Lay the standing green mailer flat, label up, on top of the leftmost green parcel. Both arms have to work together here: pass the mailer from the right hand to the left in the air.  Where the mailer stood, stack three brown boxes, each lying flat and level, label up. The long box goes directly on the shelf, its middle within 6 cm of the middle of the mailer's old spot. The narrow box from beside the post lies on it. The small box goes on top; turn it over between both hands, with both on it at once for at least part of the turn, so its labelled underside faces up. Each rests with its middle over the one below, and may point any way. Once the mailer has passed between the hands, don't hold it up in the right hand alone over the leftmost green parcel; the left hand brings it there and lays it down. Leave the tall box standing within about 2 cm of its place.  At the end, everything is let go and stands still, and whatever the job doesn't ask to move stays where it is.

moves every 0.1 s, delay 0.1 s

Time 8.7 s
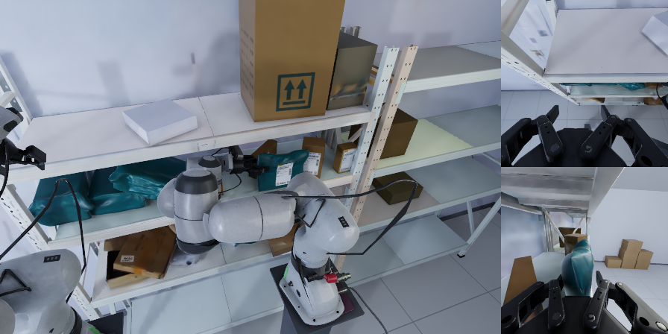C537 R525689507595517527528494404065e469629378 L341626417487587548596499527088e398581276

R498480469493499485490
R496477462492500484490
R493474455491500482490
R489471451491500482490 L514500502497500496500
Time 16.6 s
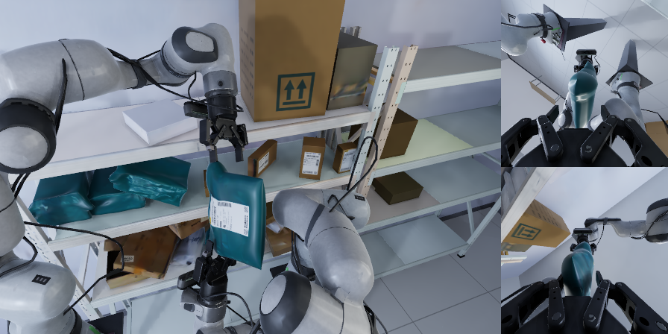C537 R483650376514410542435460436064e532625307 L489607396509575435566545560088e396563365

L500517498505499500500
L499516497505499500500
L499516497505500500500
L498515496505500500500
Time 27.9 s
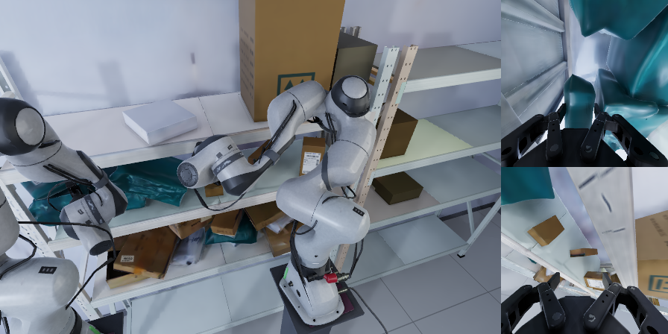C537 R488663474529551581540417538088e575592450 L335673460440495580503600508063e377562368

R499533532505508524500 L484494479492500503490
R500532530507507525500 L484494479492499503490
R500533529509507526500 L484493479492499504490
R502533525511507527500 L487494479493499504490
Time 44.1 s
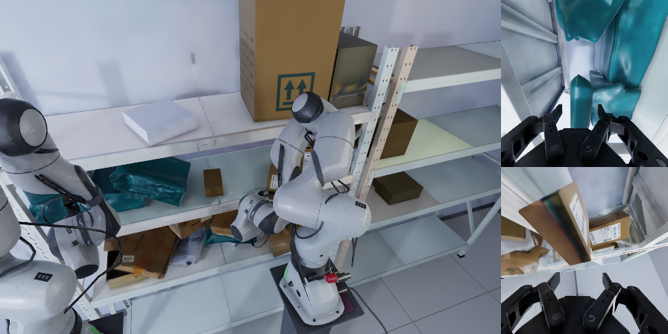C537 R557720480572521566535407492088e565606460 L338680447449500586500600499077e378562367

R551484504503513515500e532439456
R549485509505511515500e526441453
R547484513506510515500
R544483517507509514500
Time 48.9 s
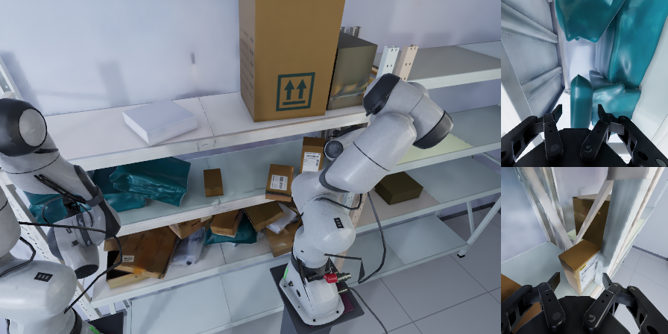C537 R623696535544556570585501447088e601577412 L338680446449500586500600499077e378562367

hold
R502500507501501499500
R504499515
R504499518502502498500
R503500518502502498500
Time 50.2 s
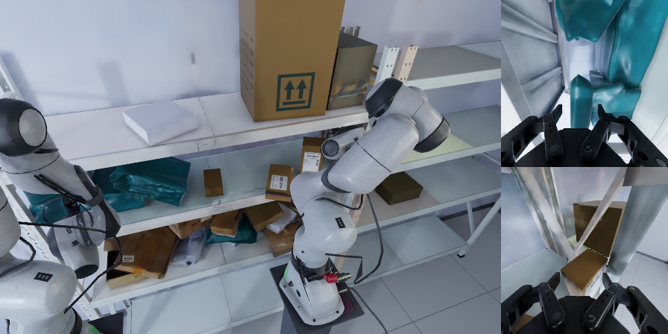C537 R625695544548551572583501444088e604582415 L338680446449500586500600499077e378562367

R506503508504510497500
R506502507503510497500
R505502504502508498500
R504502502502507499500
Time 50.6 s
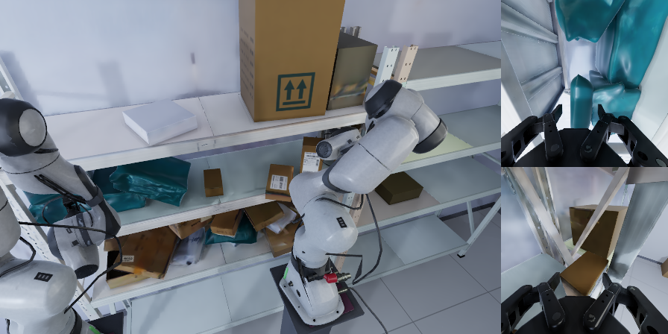C537 R626695546554546570579500439088e605584417 L339680446449500586500600499077e378562367

R504502500501505500460
R503502499501504500460
R503502499500504500460
R502503498500504500460
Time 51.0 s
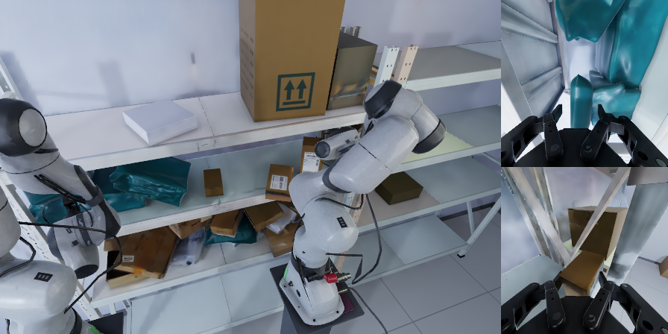C537 R626695547556545570578500438074e605585418 L339680446449500586500600499077e378562367

R502503498500504500460
R502503498500503500460
R502503497500502500460
R502503497
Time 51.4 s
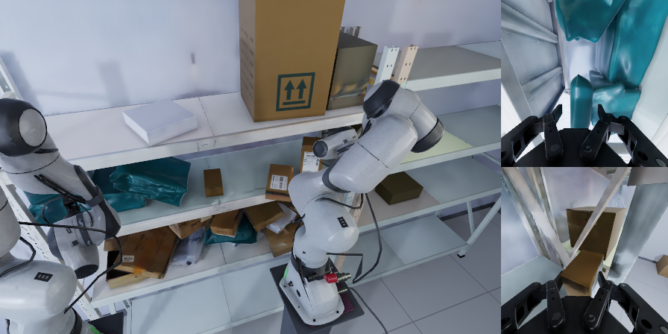C537 R627695547558545568576500435072e604584419 L339680446449500586500600499077e378562367

R502503497
R502503497
R501503497
R501503497
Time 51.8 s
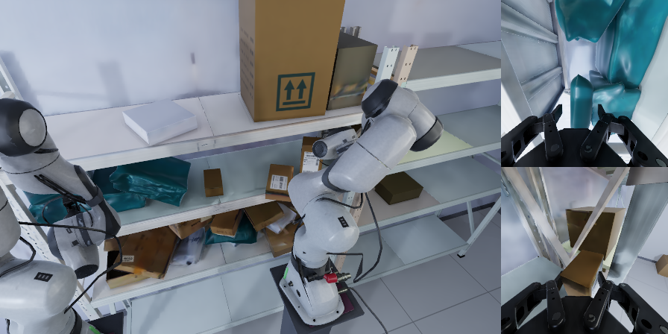C537 R627695547558545568576500435072e603584420 L339680446449500586500600499077e378562367

R501503497
R501503497
R501503497
R501503497
R501503497
R501503497
R501503497
R501503497
R501503497
R501503497
R501503497
R501503497
R501503497
R501503497
R500501496499499500490
R499499494499497500490
R498497493499496500490
R497495491499495500490
R495494490499494500490
R494492489500493500490
R493490489500492500490
R492488488500492500490
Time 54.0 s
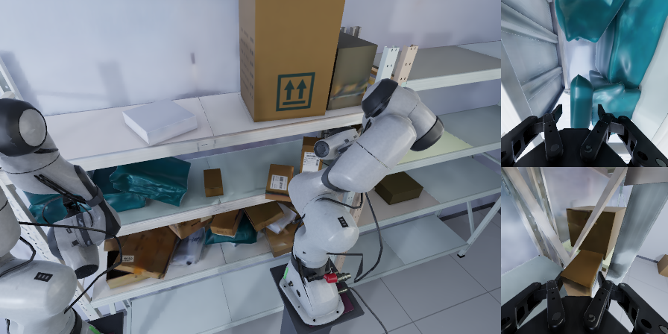C537 R627695547556546569577500437071e603583419 L339680447449500586500600499077e378562367

R492488489500493499490
R492488491500494499490
R492488494501495499490
R493488495501495499490
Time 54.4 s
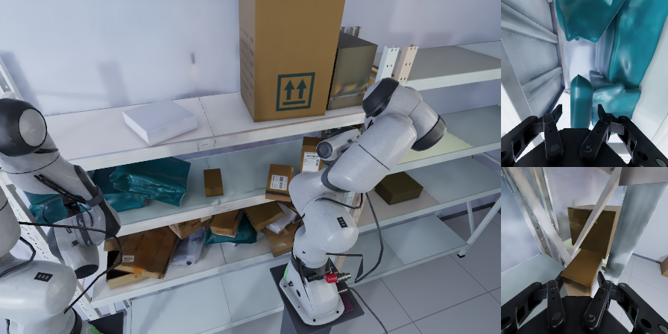C537 R626695545554547570579500439070e603582417 L339680447449500586500600499077e378562367

R493488496501496499490
R493488496501496499490
R495488497502497499490
R497490498502498499490
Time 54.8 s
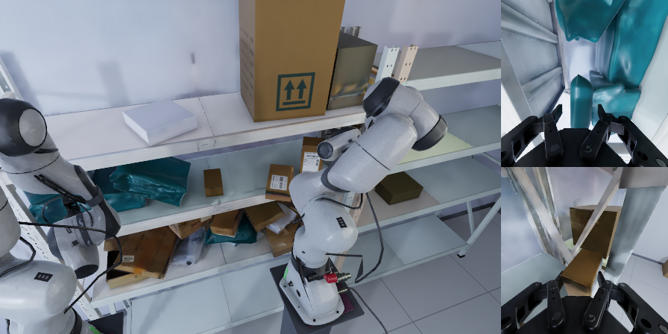C537 R625694544552547571580500441070e603581416 L339680447449500586500600499077e378562367

R498493499
R499497500
R500499502
R500500502
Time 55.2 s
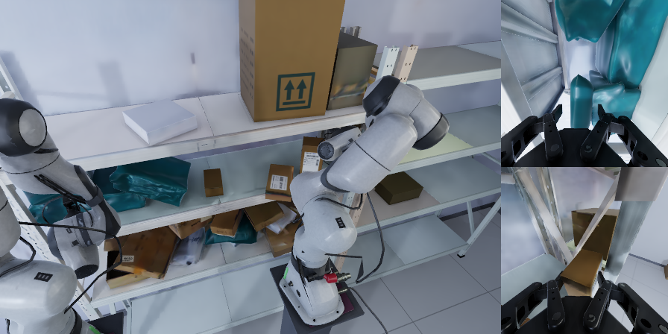C537 R624692543552545573581500442070e602580415 L339680447449500586500600499077e378562367

R501501502
R501501502
R501501502
R501501502
R501501502
R501501502
R501501502
R501505502499497500490
R501508503499495500490
R501509502499495501490
R502513501499495502490
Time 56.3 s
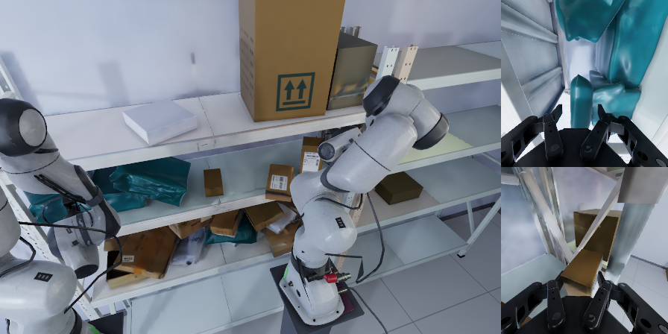C537 R624692544550545574583499444070e602580415 L339680447449500586500600499077e378562367

R502514501498495502490
R502513501498496502490
R502511502499497502490
R502508502
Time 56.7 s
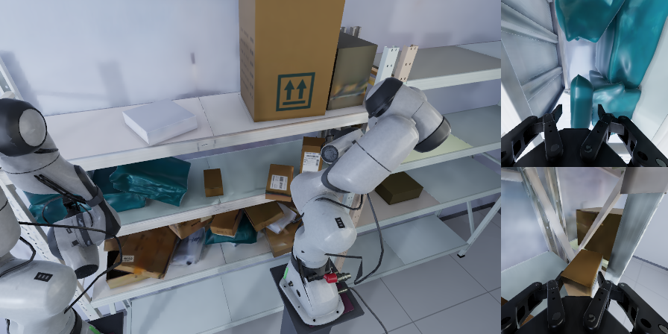C537 R624694543547545576585499447070e604581414 L339680447449500586500600499077e378562367

R501506502499499502514
R501505501499500502513
R501505501499500501513
R501505501499500501506
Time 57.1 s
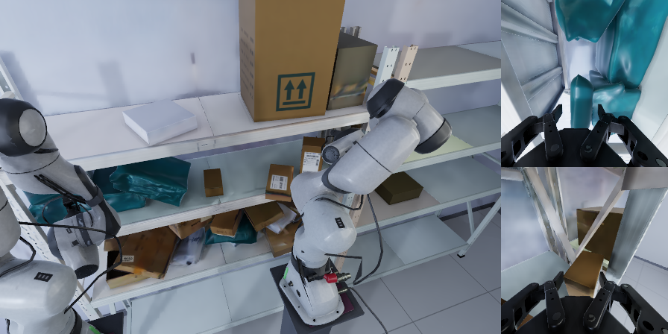C537 R624694544546545576586500448080e605582414 L339680447449500586500600499077e378562367

R500506500
R500506499
R500504499
R500502500
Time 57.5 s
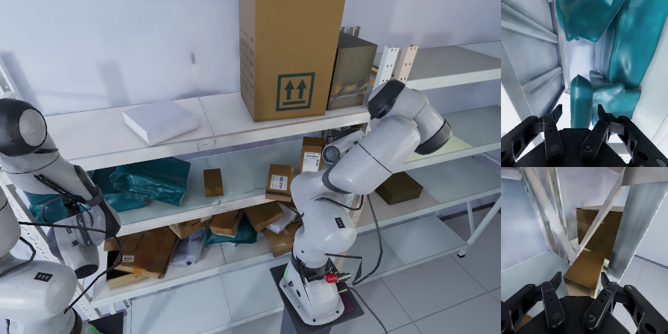C537 R625695544546546576585501448083e605583414 L339680447449500586500600499077e378562367

hold
hold
hold
R500500499500503499500
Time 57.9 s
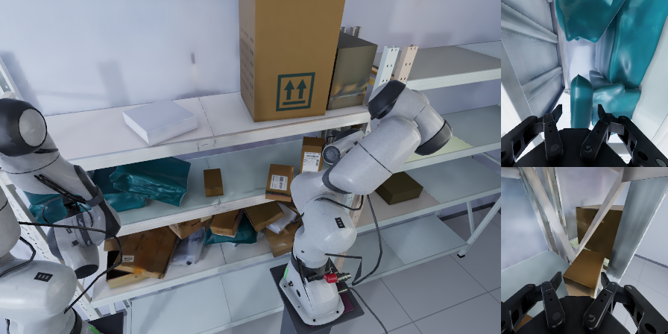C537 R625696544546546576585501448083e605583415 L339680447449500586500600499077e378562367

R501500497501508498500
R502501496502512498500
R502501495502514497500e494499509
R501503493502513497500
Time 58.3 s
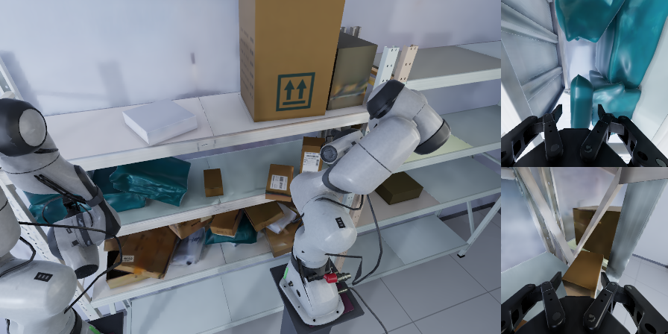C537 R625695544550545574582501443083e605583416 L339680447449500586500600499077e378562367

R502503491502512497500
R502502491501509498500
R501502491500506498500
R501501492500504499460
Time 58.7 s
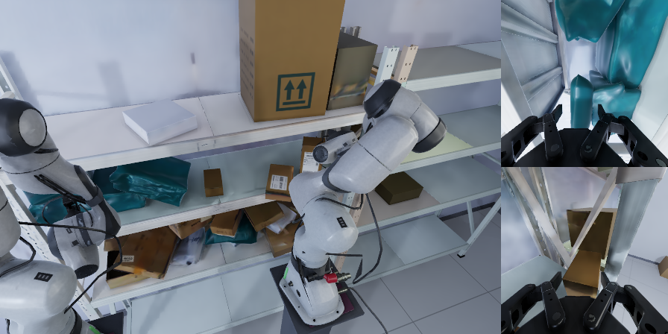C537 R626696544557543570577501436083e604584418 L339680447449500586500600499077e378562367

R500501493500503499460
R500500493500503499460
R499500494500503499460
R499500495500502499460
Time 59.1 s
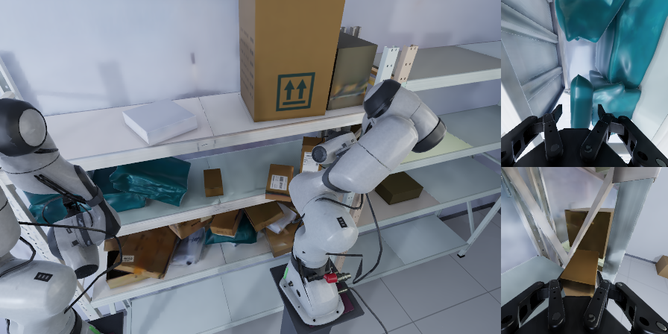C537 R626696543559542569576501435064e604584418 L339680447449500586500600499077e378562367

R499500496500501499460
R500500496500500500460
R500500497
R500500497
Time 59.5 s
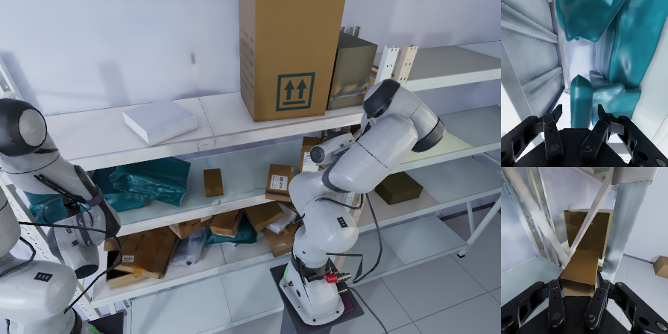C537 R626696543560542568575500434064e604584418 L339680447449500586500600499077e378562367

R500500497
R500500497
R501500498
hold
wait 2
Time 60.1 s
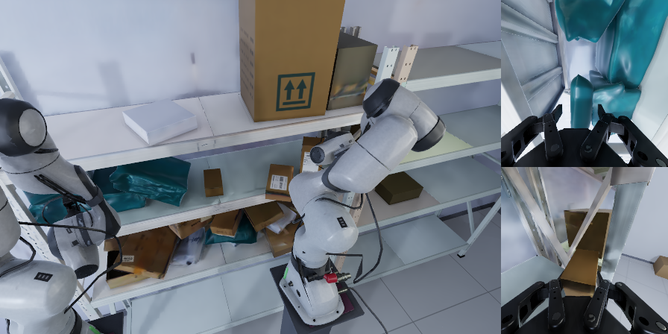C537 R626696542560542568575500434064e604583418 L339680447449500586500600499077e378562367

hold
R499499498499497502490
R497498496498493503490
R495497494497490505490
R494496494498488505490
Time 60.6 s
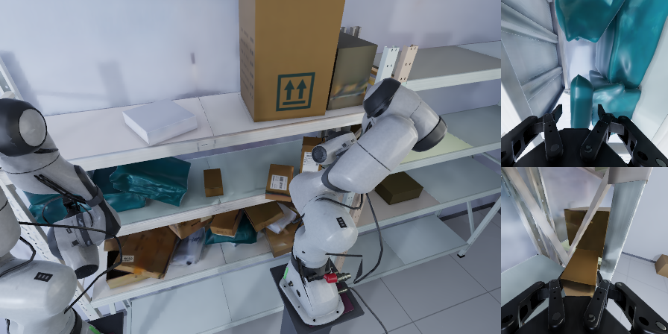C537 R625696541557544569576501436064e604582416 L339680447449500586500600499077e378562367

R493494495498488505490
R492493496499488505490
R489492492499490502460
R488492488498491499460
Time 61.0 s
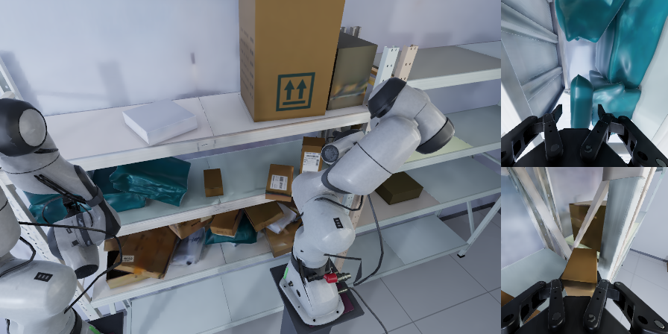C537 R625696538547550572583503444060e604580412 L339680447449500586500600499077e378562367

R486492484497493496460
R484492480497493494460
R487489476498496492490e483480485
R491486472500498492490e481479483
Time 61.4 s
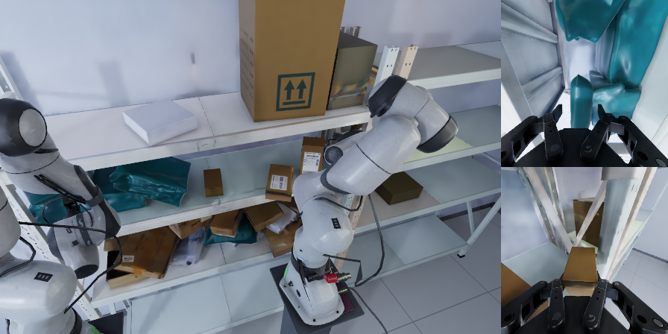C537 R622697532544553573585500448057e602577408 L339680447449500586500600499077e378562367

R497483469502502491490
R501481467504504490490
R501482473502506488490
R499483480501507487490
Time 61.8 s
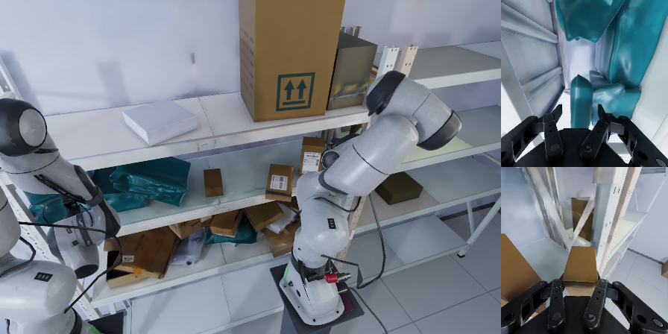C537 R620697521548553570584495446057e598572404 L339680447449500586500600499077e378562367

R497484487499508486490
R496485492497508485490
R490487496495506483490
R485489499493504481490
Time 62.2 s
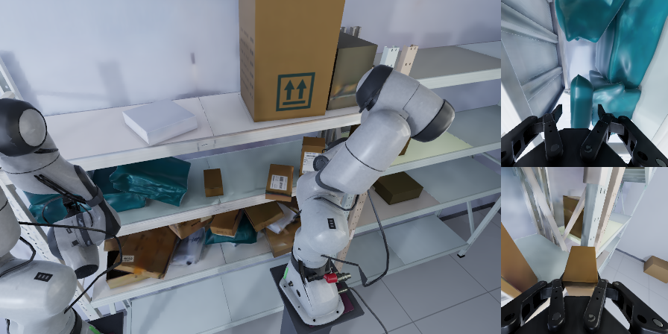C537 R620697512559551563578486439057e592568405 L339680447449500586500600499077e378562367

R479492499492502480490
R476493499491501479490
R470495497489500479490
R465496495488499478490
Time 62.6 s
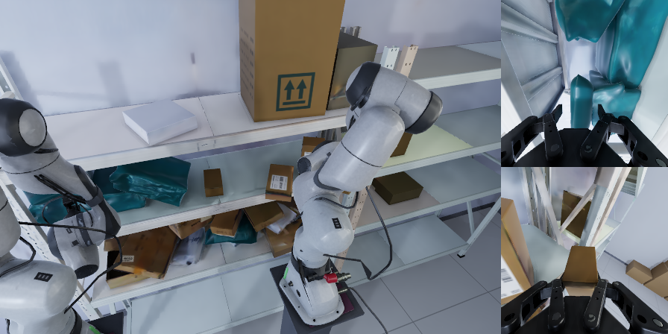C537 R614699508569547554571468437057e587567410 L339680447449500586500600499077e378562367

R459496495488498478490
R455497495488496479490
R451497497488494481490
R450496499488493482490e483510533
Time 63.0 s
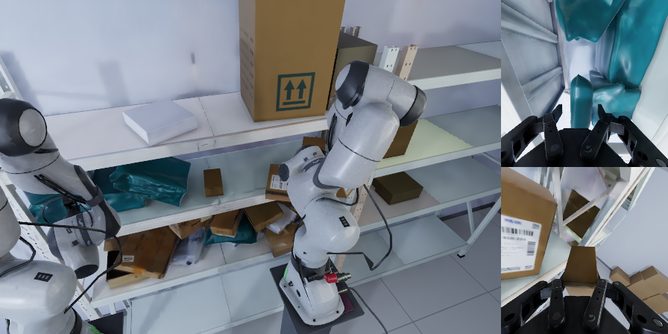C537 R603699502577540549563447443057e583568417 L339680447449500586500600499077e378562367

R450494503488492483490e481509531
R449492506489491483490
R447490510489489483490
R446490512489489483490
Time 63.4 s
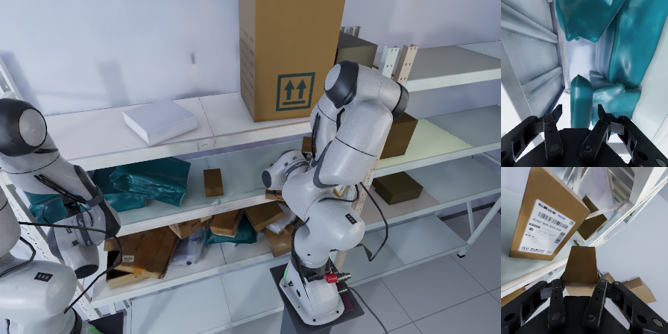C537 R589699498580535549558432455057e577570425 L339680447449500586500600499077e378562367

R445490514489488484490
R444490516489488484490e476512527
R443490519490488485490e475512526
R442489521490488484490
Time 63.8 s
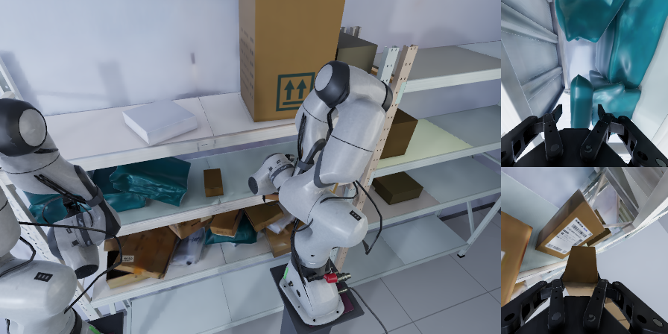C537 R576697499578529555551420469057e572572431 L339680447449500586500600499077e378562367

R441489523490489484490
R441491523490489484490
R441493522489489485490
R441495521489490485490e473517525
